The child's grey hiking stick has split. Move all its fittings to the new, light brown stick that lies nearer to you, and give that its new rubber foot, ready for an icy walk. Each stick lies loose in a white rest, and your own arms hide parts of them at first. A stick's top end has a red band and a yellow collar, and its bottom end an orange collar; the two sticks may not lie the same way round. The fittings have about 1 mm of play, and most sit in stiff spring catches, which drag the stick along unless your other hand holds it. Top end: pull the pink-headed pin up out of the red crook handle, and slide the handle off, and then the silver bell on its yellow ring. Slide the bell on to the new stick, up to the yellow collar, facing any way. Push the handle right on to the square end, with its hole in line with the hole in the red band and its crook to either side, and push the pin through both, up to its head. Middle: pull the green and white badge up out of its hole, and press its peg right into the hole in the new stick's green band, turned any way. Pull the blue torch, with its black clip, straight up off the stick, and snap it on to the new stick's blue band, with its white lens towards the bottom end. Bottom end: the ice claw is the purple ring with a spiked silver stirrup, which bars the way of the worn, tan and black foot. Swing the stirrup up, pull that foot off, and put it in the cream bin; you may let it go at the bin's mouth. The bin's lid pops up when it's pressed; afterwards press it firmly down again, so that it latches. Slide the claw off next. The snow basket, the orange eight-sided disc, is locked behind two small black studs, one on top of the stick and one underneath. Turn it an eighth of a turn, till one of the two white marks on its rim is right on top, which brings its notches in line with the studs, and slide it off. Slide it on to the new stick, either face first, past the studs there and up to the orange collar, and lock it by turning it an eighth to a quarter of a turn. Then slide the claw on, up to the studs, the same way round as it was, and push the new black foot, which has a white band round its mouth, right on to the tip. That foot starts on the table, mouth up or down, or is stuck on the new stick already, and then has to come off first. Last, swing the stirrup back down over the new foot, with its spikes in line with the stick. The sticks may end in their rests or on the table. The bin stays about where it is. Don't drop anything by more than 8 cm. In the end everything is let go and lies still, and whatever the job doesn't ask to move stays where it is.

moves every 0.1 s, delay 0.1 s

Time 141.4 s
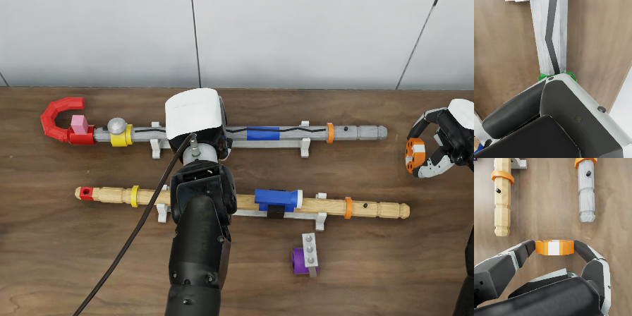C563 R572699350461592498504504600052e568680263 L495705364534593513505485599037e483674263

R506499467504502501490e511522467 L501490499
R509500460505503499490 L500487499
R510504469503503499490 L500489500
R506504471499502500490 L499482495
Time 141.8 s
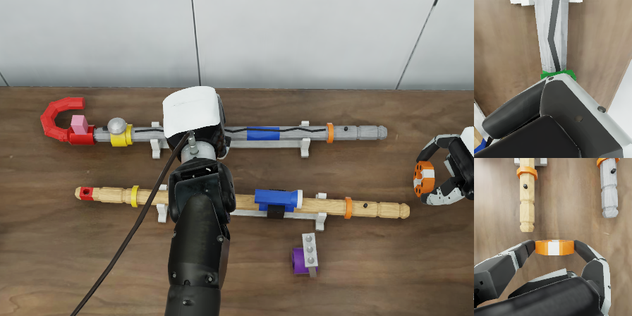C563 R574698338461592505506498600052e570687253 L494702363534593513504485599037e484674263

R504503469497502501490e513510476 L497474490500501500500
R501501479496502501490e514504485 L493474480502502499500
R503506489493501499490 L490483470502503499500
R501504497494501499490 L490495472
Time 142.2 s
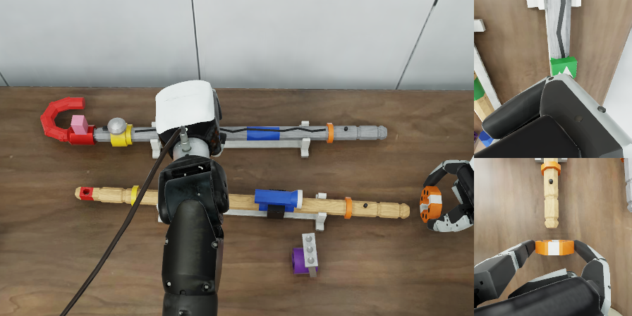C563 R574699330459591499507504600052e573690247 L491693357534593513506484599037e483677259

L490500471500502500500
L490500468
L489500467500502500500
L492501476e485516485
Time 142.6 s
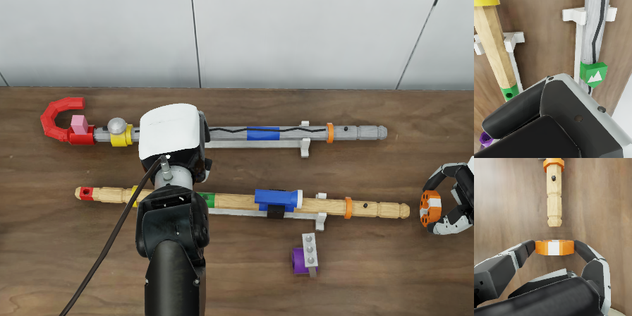C563 R574699330460591497508506599052e575689247 L487693346534593512508485598037e481683252

L494502480500502500500e482515488
L492502483
L492503484
L496503486500501499500
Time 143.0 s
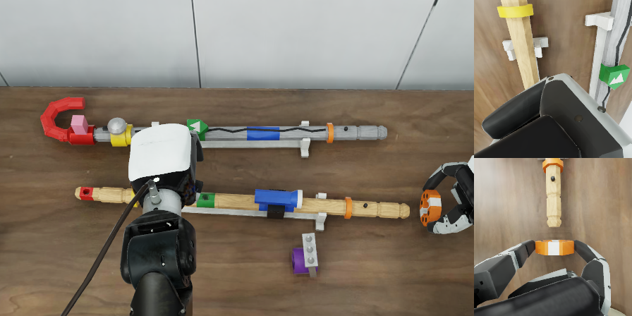C563 R574699330460591497508506599052e575689247 L485694340534593511510485598037e477687247

L497502488
L497502490e489507494
L497501492e489506495
L497503494
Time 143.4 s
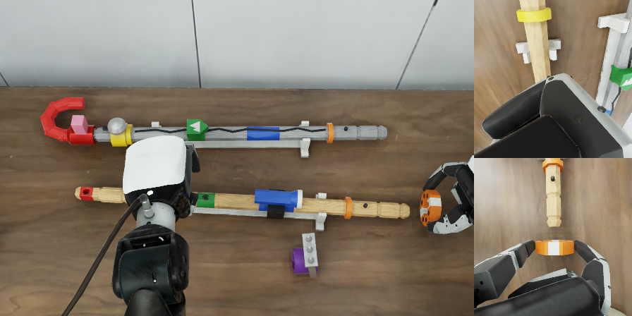C563 R574699330460591497508506599052e575689247 L484694336535593510511485598037e475689244

L499505495500501500500
L500506495
Re505500498 L499504497
Re505500498
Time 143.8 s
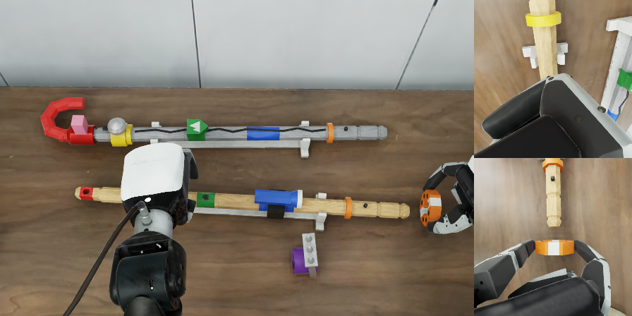C563 R574699330460591497508507599052e575689247 L483697335535593509511486598037e474690243

hold
hold
hold
hold
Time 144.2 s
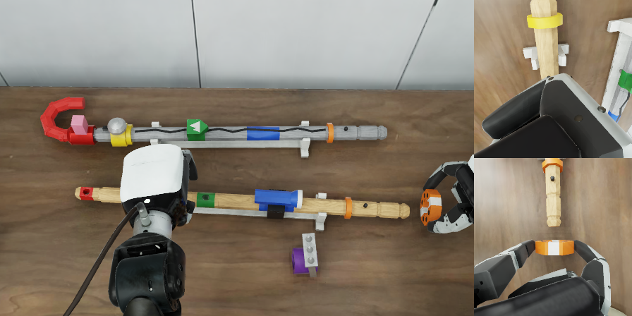C563 R574699330460592497508507599052e576689247 L483697335535593509511486598037e474691243

hold
R494506499 L502506500
R489511499 L502510500
R489511498 L502511499
R493507498 L502512499
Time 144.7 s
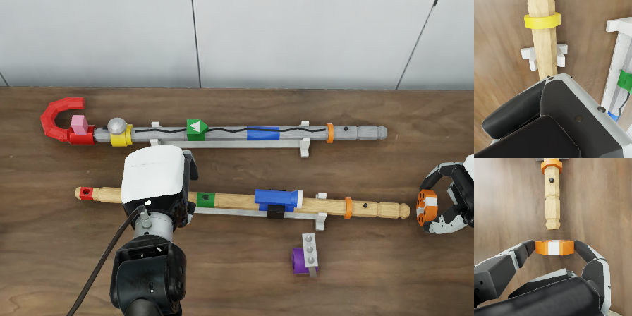C563 R572701330460592498508506600052e575689247 L483699335535593510512485598037e473691241

R499503499 L502512500
L502512500
L501511499
L501508500e495502498
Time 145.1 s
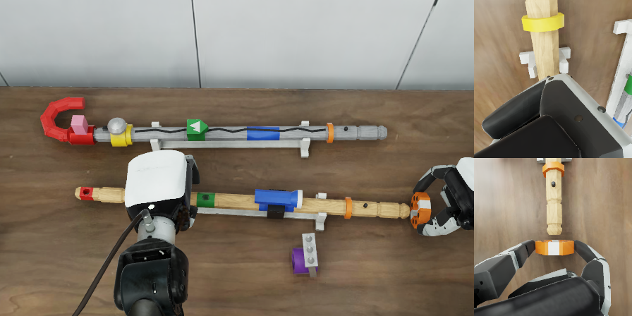C563 R571702330460592497508506600052e574690246 L484702335535593510512485598037e473692240

L501508500e495502498
L500509500
L500507500
L500505499
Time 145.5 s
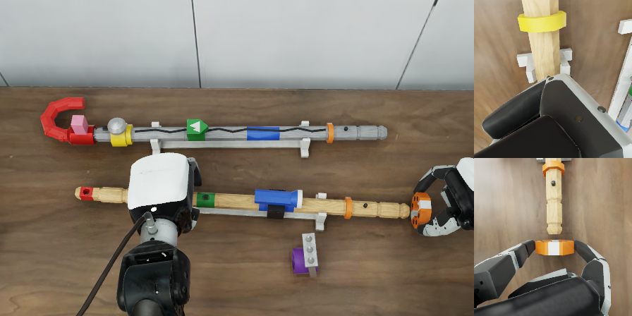C563 R571702330460592497508506599052e574690246 L484704335535593510512485598037e472692240

L500502500500500500460
L499502500500500500460
L499502500500499500483
L499502500499499500483
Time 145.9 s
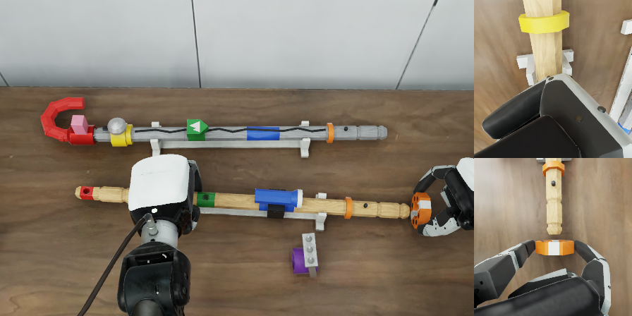C563 R571702330460592497508506599052e574690246 L485705335535593510513484598022e472693239

L500501500499499500483
hold
hold
L498501500
L498501500
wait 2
R498501500
R497502500
R495503500
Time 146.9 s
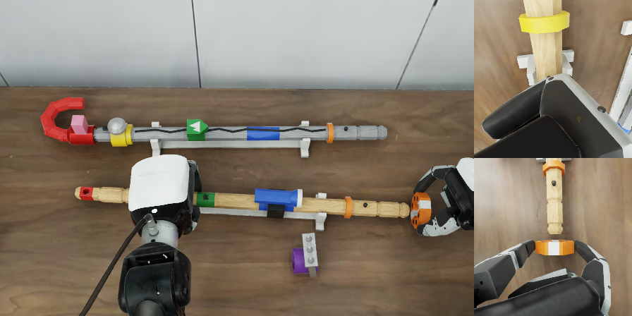C563 R571702330460592498508506599052e573690246 L484705335535593511512484598022e472693239

R495503500
R493502500500498501490
R492501500
R493500500
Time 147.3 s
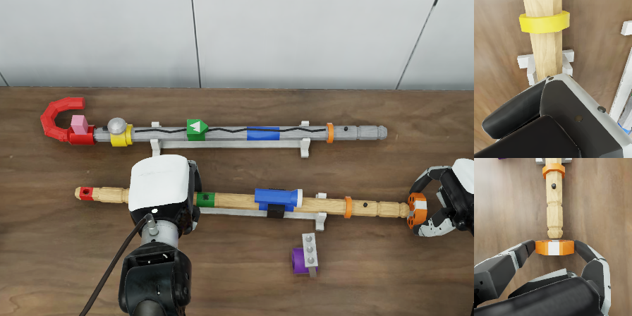C563 R570703330459591498508506600052e572690246 L484705335535593510512485598022e472692239

R492500500
R491500500500498499490
R492500501
R491499501500500500490e488501503
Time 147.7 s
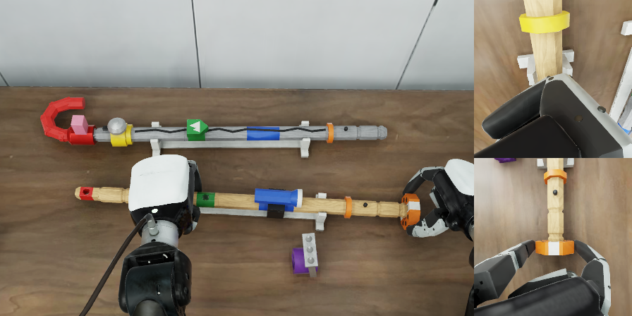C563 R568703330460592497507506600052e570691246 L484705335535593510512485598022e472692239

R489499500500501501490e484502503
R488499500
R487499500499498503490
R489499500499497502490
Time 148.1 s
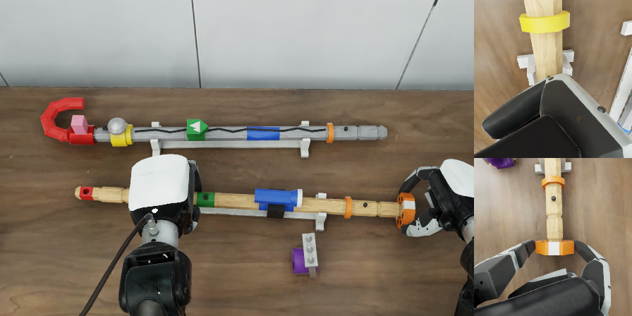C563 R565703330459591498509506599052e567691246 L484705335535593510512485598022e472692239

R491500500500497502490
R490500500500497501490
R490500500500497499490
R491500500500497499490
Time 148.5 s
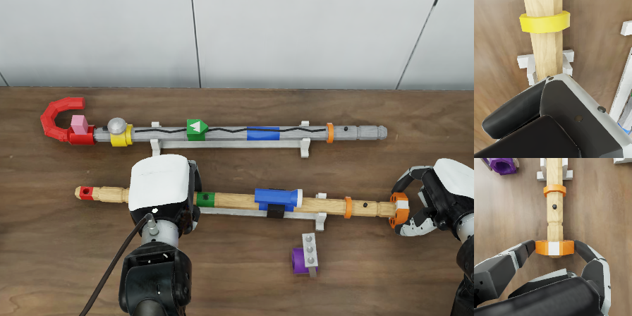C563 R563703331458591497507506600052e565691247 L484705335535593510512485598022e472692239

R489499500500498499490e488500503
R489500500499500498490e485500503
R488499500
R487499500500500501490
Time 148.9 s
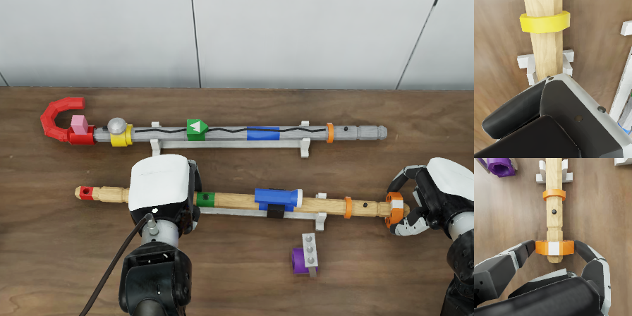C563 R561703331460592497507506600052e562692247 L484705335535593510512485598022e472692239

R488499500
R489500500500501502490
R490500500500499502490e486500502
R490500500e487499503
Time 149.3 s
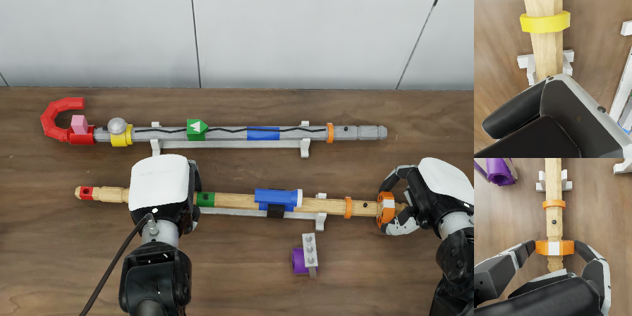C563 R558703331459591498508506599052e559692247 L484705335535593510512485598022e472692239

R490500500499498502490
R490500500498497501490
R490500500496497500490
R490500500496497499490
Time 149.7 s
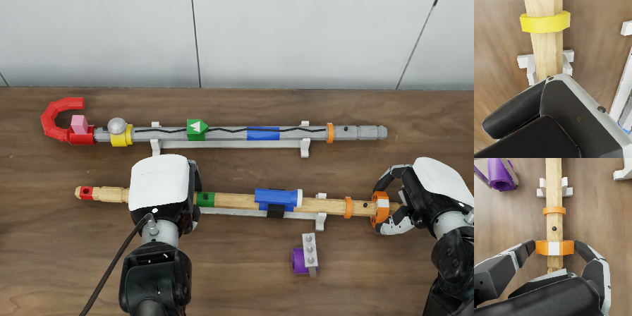C563 R555703331457590496507508599052e558692248 L484705335535593510512485598022e472692239

R491500500501498498490
R492500500505500498490
R492501499506501499490e479506490
R490501499500502500490e474501500 L501500500
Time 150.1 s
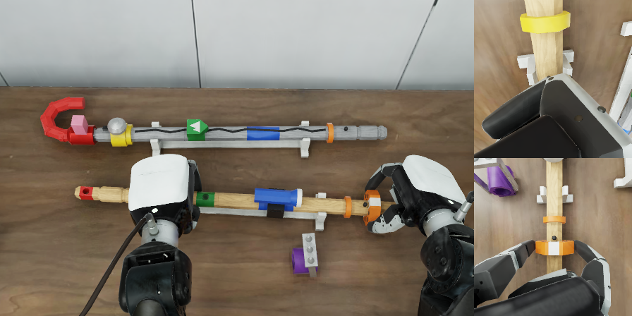C563 R553703332460592499507504600052e559692247 L484705335535593511512485598022e472692239

R488500500495502502490
R489499500493502502490
R488499500497499503490e504498504 L502500500
R491500499502495502490e494501498 L503500500
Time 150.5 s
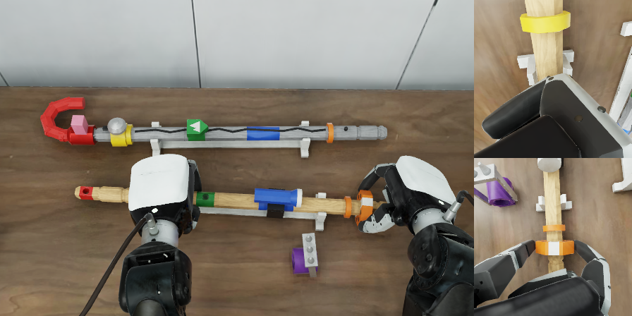C563 R550703332458591496510509599052e555692248 L484705335535593511511485598022e472692239

R493500500503496503490 L503500500
R491500500502496501490 L503501500
R492500499500496498490 L504500500
R492500499500495498490e490498503 L504500500
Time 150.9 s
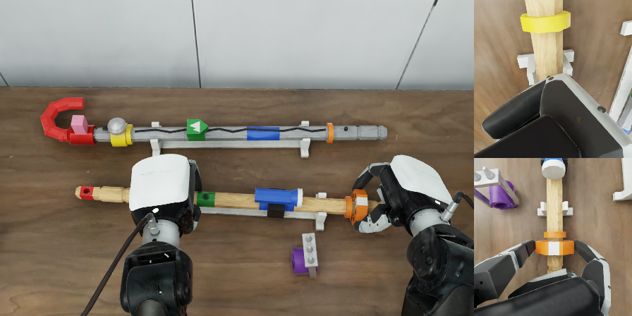C563 R547703332457590497506506600052e552692248 L485705335534593511511485598022e472692239

R490500500500498497490e483498502 L505501500
R488500500499502498490 L505501500
R488500500 L505501499
R489500499499497502490 L505501499
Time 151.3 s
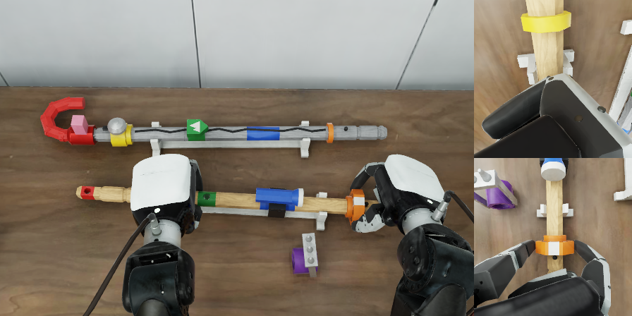C563 R547703332462592498508506600052e549692248 L485705335534593511511484598022e473692239

R489500498500494504490e498499502 L505500499
R489500499500499503490e490499500 L505500499
R489500499499504501490 L505500499
R492500499499503501490 L503500500
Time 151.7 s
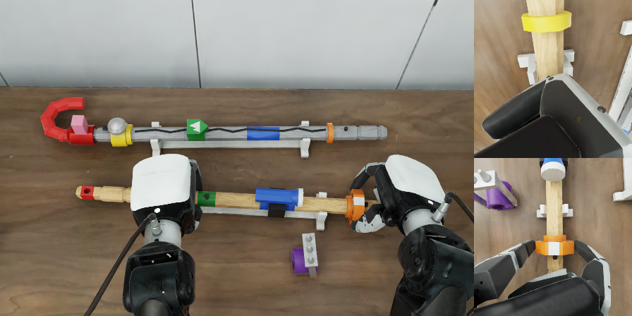C563 R547703332461592499511505599052e548692248 L485705335534593511511484598022e473692239

R495500499 L501500500
R497500498499497502490 L498501500
R500500498499496502490 L496501499
R500500499500497501490 L497500500
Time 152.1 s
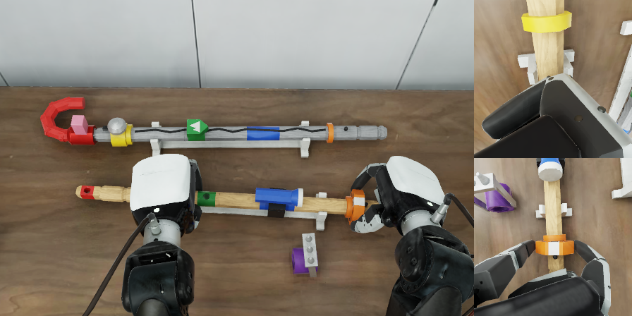C563 R547703332459591498510506599052e546691248 L485705335534593511511485598022e473692239

Re497499501 L498500500
Re496499501
hold
hold
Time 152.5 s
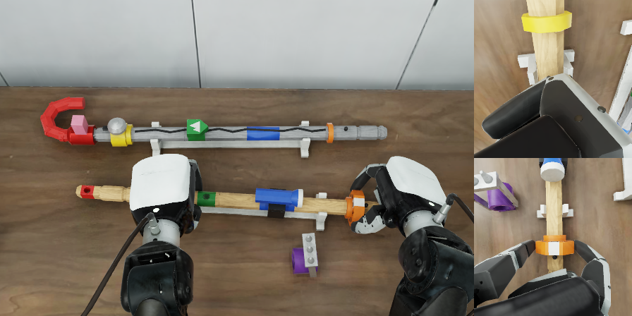C563 R547703332459591498509506599052e546692248 L485705335535593511511485598022e472692240

hold
R499500499505499499490 L499500499499501500490
R499500499511499499490 L499500499497501500490
R500501498517500499490 L500500500495500500490
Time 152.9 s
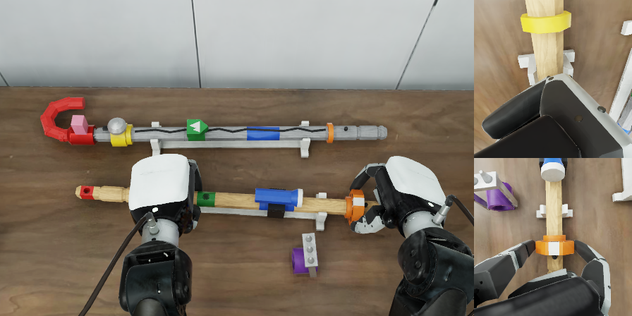C563 R547703332460592504508499600052e546693244 L484705335535593509512486598022e472692240

R501502497519500499490 L500500500494500501490
R501503496520500499490 L500500500494500501490
R501505495520501499490e509512459 L500500501494500501490
R501505495520501499490e513510461 L500500501494500501490
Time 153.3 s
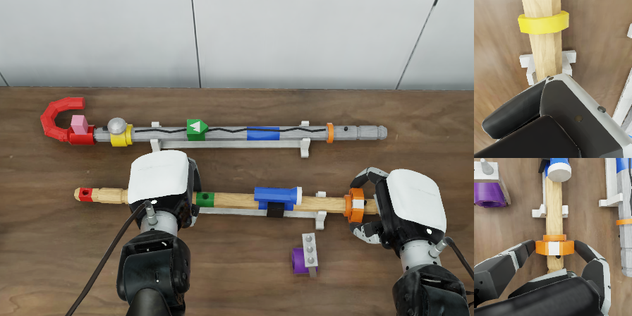C563 R546703332462588529508471596052e545697232 L484705335535594501511494599022e472691244

R500506494519499499490 L500500500494500501490
R500505495519499499490 L500500500494500501490
R500505495519500499490 L500501501494500501490
R499505496514500499490 L500501501495500501490
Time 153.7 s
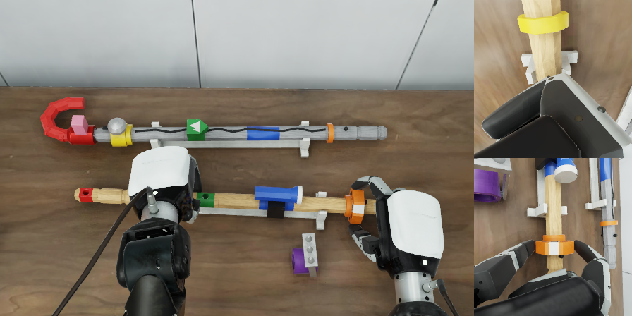C563 R547703331464577553507446584052e548699221 L484704335534594494512502599022e473689248

R499506497510499500490e518502489 L500501501497500501490e507495505
R499504498505499500490e517501494 Le507497502
R499504498
hold
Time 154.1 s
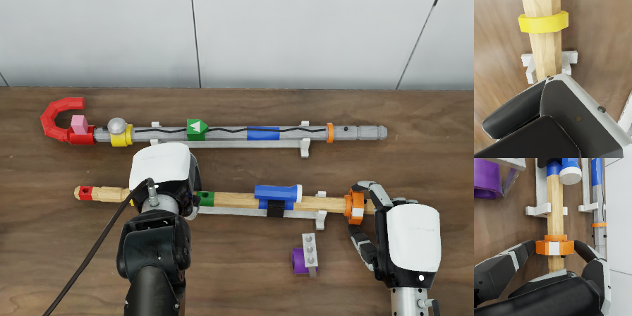C563 R546703331464571560506438578052e551700218 L484704335533594492512504599022e474688249

hold
hold
hold
hold
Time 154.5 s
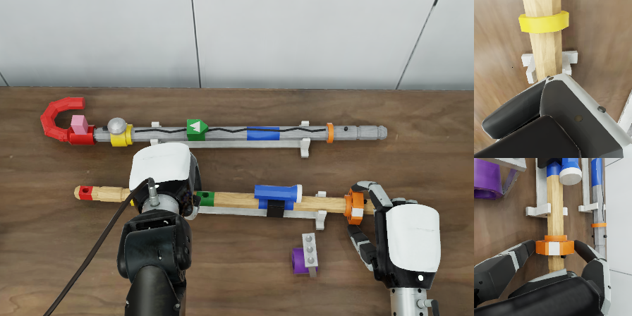C563 R546703331464571560506438578052e551700218 L484704335533594492512504599022e474688249

R499500499500500500522
R499500499500500500522
R499500500499500500518
R501500500500500500505
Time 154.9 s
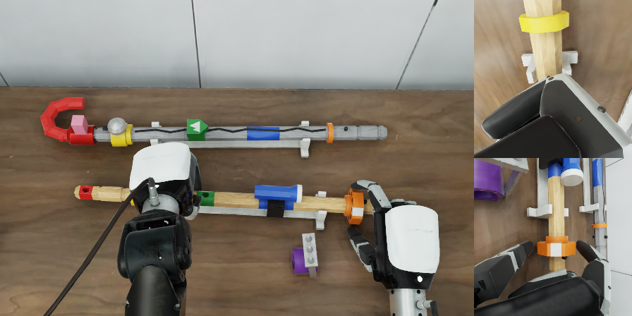C563 R546704330463572559506438578062e552700217 L484704335533594492512504599022e474688249

R502499501
hold
hold
R501498501
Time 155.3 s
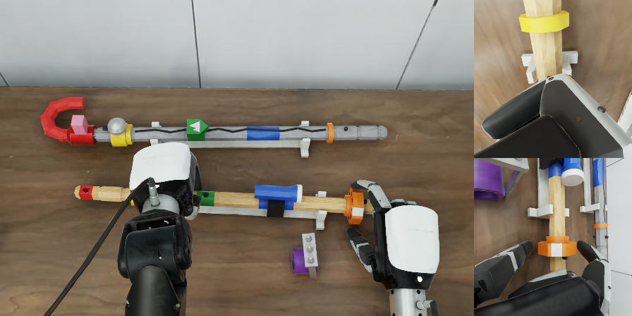C563 R546704330463572559506438578062e552700217 L484704335533594492512504599022e474688249

R501498501
R503489497499500500500
R504480493
R502476488496499500507e509501494 L500501499501500499490
R499480484492498501507e510500494 L500501499503500499490
R492488479487496501505 L499501499506500499490
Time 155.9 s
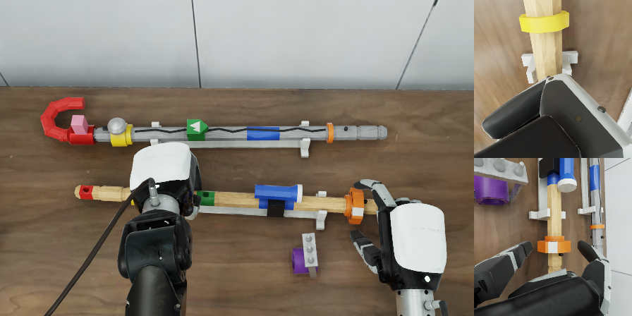C563 R546698326461576553505445583065e553700216 L484704336533594493512503599022e474688248

R486493478485495501500 L499501499507500499490
R484496478484495502500 L499501498507500500490
R485496481485496502500 L499501498507499500490
R489495487489497501500 L499501498505499499490
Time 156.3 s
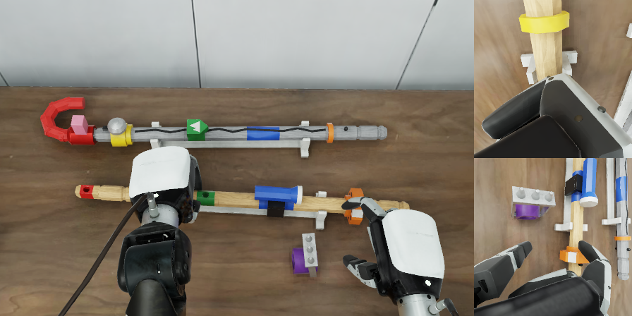C563 R540699317457585530500466594065e553700216 L484705336534594502512494599022e474690244

R489495492492497501500 L498501498504500499490
R491497494493498501500e486499510 L498500499504500500490
R492499495494499501500e484499509 L499500499503500500490
R494498497496499501500 L499500498503500500490
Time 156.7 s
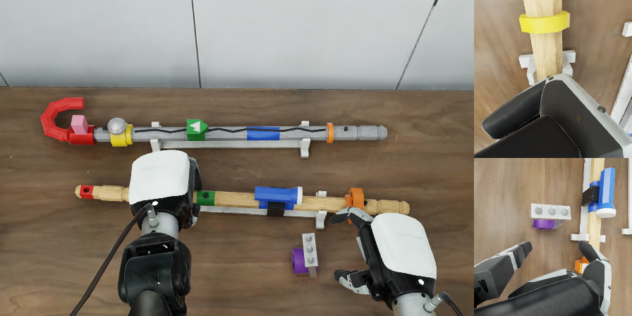C563 R536699313454587519498478597065e551700219 L484705336535594507512489599022e474691241

R495498497496499500500 L498500499
R497500499497500500500 L498500499502499500490
R496501500498500500500 L498500499502500500490
R496504500497500500500 L498500499502500500490e492504496
